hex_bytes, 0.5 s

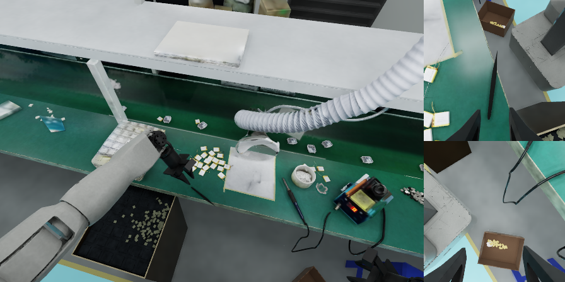R 453 760 58, -38 85 37, 73 3 68, 56. L -79 747 364, 54 76 -35, -55 0 -84, 28. Base. Camera 860, 1 80 59, 100 -1 0

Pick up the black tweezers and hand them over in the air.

E6F7A89BA8469BC7476357A77C597E6FC80E911AFC800800800
